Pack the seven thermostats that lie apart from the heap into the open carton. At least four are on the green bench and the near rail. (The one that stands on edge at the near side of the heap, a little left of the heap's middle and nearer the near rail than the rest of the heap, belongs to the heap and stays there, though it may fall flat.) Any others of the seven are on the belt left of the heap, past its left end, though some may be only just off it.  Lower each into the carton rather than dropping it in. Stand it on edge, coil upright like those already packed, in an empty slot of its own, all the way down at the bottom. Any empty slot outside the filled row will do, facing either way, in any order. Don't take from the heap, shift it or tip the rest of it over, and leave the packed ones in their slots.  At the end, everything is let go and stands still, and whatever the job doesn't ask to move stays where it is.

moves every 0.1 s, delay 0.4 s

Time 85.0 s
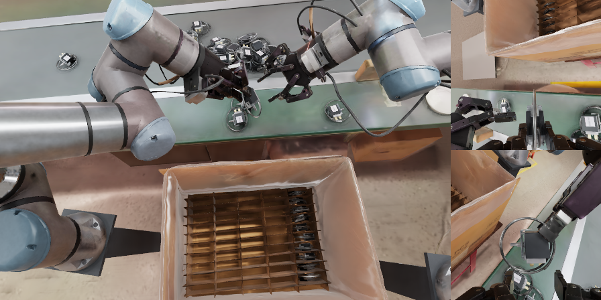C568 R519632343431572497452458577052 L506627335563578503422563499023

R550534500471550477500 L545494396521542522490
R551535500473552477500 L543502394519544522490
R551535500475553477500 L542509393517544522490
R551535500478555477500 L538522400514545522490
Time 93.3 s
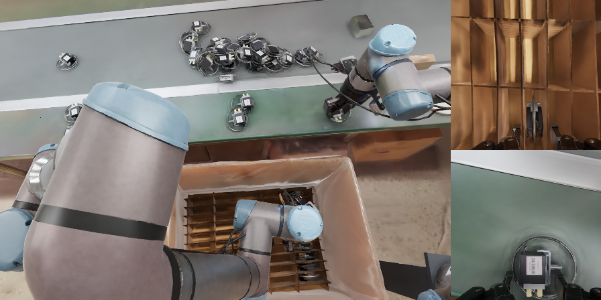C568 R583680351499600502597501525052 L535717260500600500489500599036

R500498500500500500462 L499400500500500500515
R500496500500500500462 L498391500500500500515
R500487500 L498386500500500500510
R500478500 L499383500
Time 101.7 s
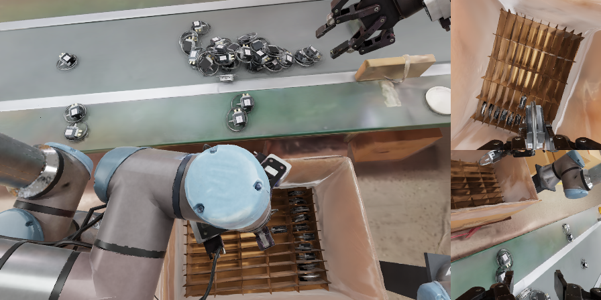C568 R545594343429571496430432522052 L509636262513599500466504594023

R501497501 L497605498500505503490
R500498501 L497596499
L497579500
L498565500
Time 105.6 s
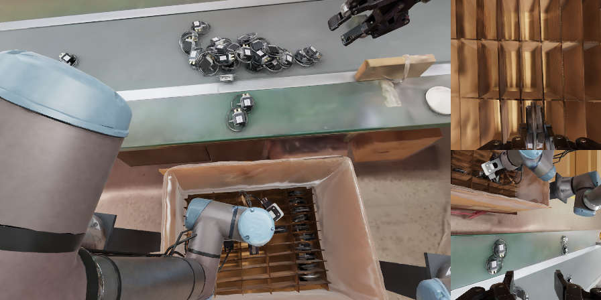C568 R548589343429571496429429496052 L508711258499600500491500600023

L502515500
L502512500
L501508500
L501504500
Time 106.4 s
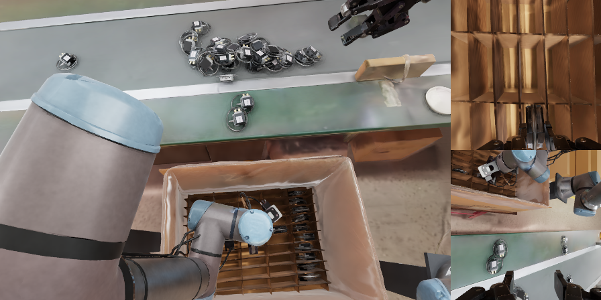C568 R548589343429571496429429496052 L508718258499600500491500600023

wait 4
L500499501500500500514
L500499501500500500513
L500500501500500500513
L500500500500500500513
L500495500500500500513
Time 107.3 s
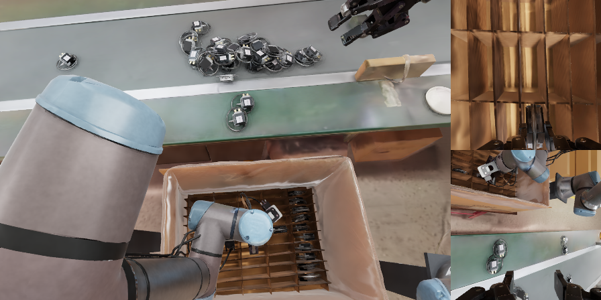C568 R548589343429571496429429496052 L508718258499600500491500600023

L500490500
L500472500
L499455500
L499431500500500500516
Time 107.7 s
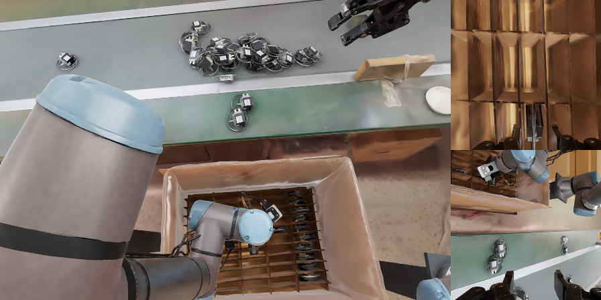C568 R548589343429571496429429496052 L508718258499600500490500600036

L499411500500500500515
L499396500500500500516
L498386500500500500516
L498381500500500500509
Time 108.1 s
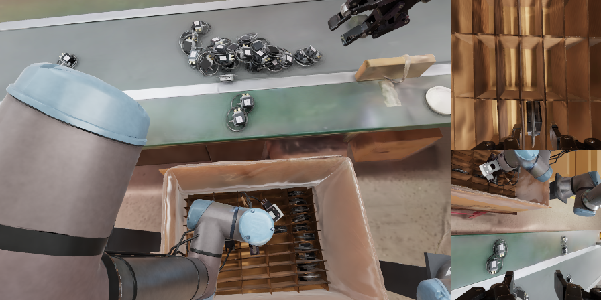C568 R548589343429571496429429496052 L508710258499600500490500600036

L499378500
L498378503500498500500
L498378507500496500500
L497381518500488500500
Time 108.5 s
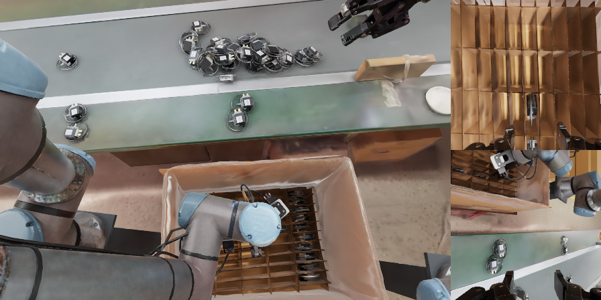C568 R548589343429571496429429496052 L508685258499600500490500600052

L496384527500481500500
L493397544500472500500
L490409558500465500500
L485431576500460500500
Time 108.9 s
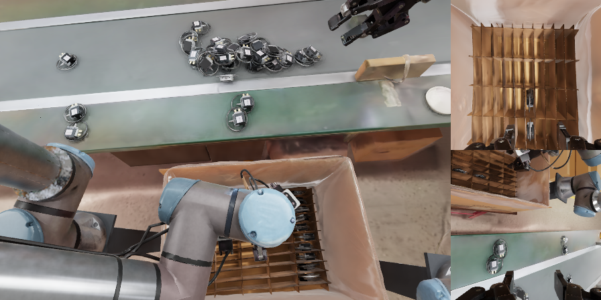C568 R548589343429571496429429496052 L508656259499600500488500599052

L481450590500457500500
L476471601500456500500
L474485608500455500500
L472504609500455500500
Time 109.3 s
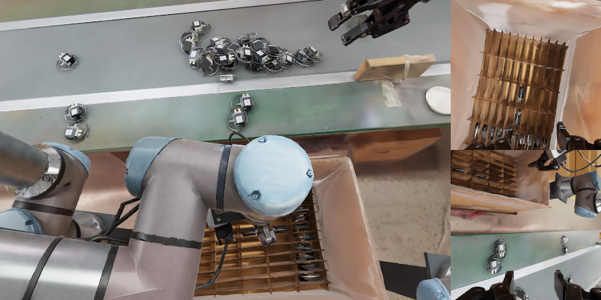C568 R548589343429571496429429496052 L507634268499600500469500595052

L471518608500455500500
L471538603500454500500
L472553598500454500500
L472566593500454500500
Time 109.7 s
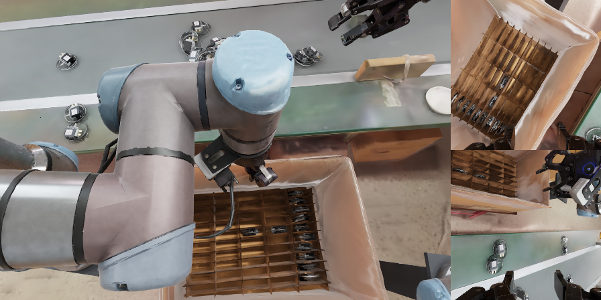C568 R548589343429571496429429496052 L503625292500600500437500577052

L471575590500454500500
L471580587500455500500
L472582585500455500500
L474576577500459500500
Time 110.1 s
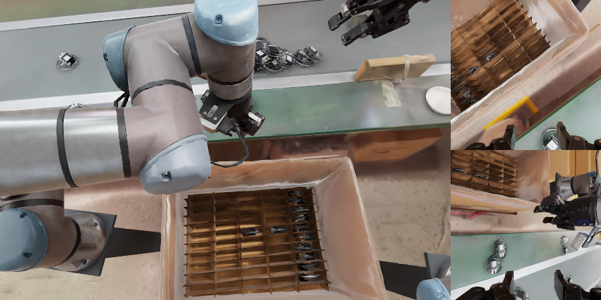C568 R548589343429571496429429496052 L497632317500600500412500548052

L476570569500463500500
L482554552500472500500
L487539538500480500500
L492524524500487500500
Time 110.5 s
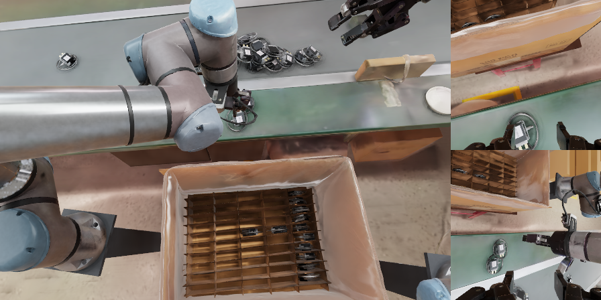C568 R548589343429571496429429496052 L490650339500600500401500512052

L496514513500493500500
L498508507500496500500
L499504503
L500503502
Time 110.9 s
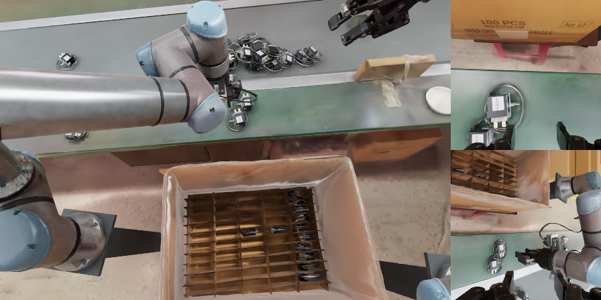C568 R548589343429571496429429496052 L485665353500600500401500485052

L500502501
hold
hold
hold
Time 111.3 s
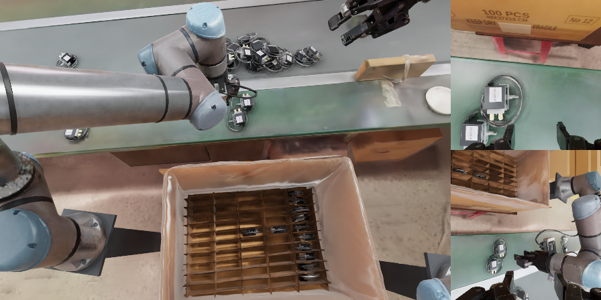C568 R548589343429571496429429496052 L485667355500600500402500482052

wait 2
L503500499
L505501498
L514503497500502500500
L522506495
L531510493500504500500
L536513492500504500500
L536517492500504500500
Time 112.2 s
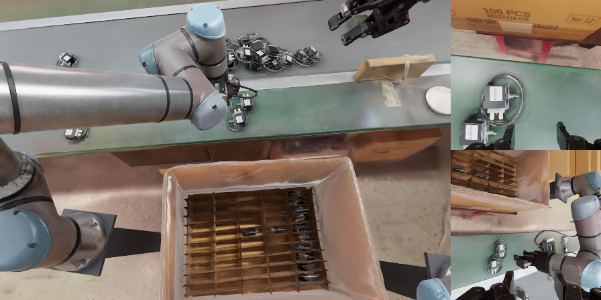C568 R548589343429571496429429496052 L486667355500600500402500481052

L534520492500504500500
L528522494
L522522495
L515518496
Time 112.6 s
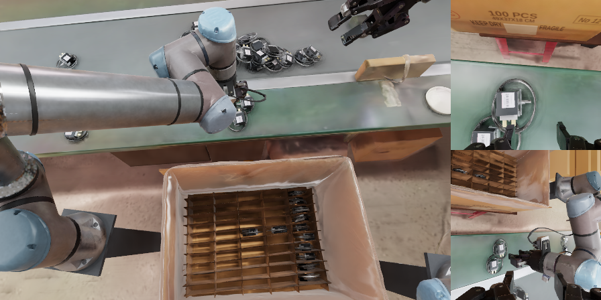C568 R548589343429571496429429496052 L492669354500600500401500484052

L509514497
L505509498
L503505499
L502502499
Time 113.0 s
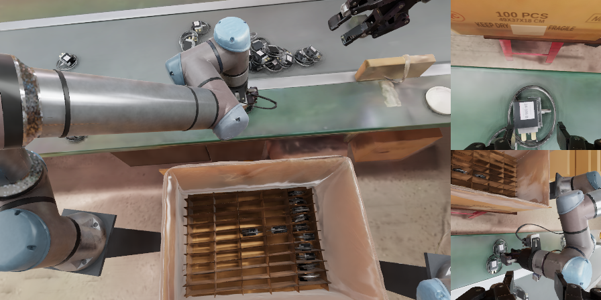C568 R548589343429571496429429496052 L499674352500600500401500486052

L501501499
hold
hold
hold
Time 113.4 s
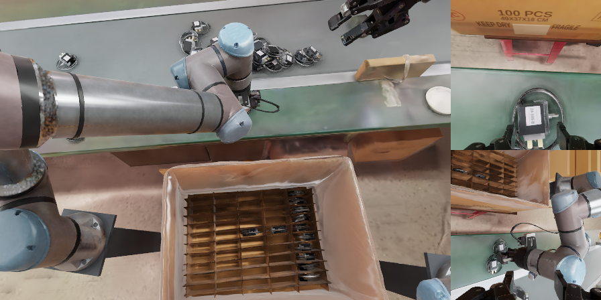C568 R548589343429571496429429496052 L500677352500600500401500487052

hold
L500501500501499499500
L500502501502499498500
L500505501505498495500
L500507501507497493500
L501506501507497493500
L501505501507497493500
L501503501505498495500
L501502501503498497500
